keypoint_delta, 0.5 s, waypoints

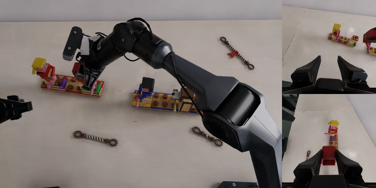R -171 510 352, -66 74 11, 12 -4 99, 38. L -333 492 229, -8 82 57, 99 0 14, 52. Camera 698, 0 88 47, 100 0 0

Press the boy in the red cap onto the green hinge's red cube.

R492525523482474544474478470 L500500500504500500496500499
